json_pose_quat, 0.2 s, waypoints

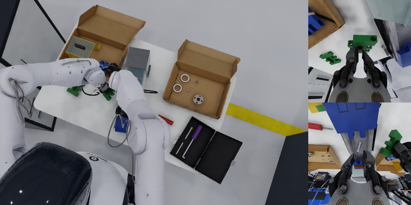R 461 42 135, 7 1 -100, -5 100 0, 23. L 447 174 93, 0 -12 -99, -45 -89 10, 10. Camera 174 -186 1321, 24 9 -97, 36 -93 1
{"right": {"position": [0.461, 0.042, 0.135], "rotation": [0.034, -0.026, 0.999, 0.002], "gripper": 0.023}, "left": {"position": [0.447, 0.174, 0.093], "rotation": [0.057, 0.971, -0.233, 0.015], "gripper": 0.010}}

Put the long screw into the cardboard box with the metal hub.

{"right": {"position": [0.461, 0.043, 0.128], "rotation": [0.029, -0.018, 0.999, 0.016], "gripper": 0.016}, "left": {"gripper": 0.000}}
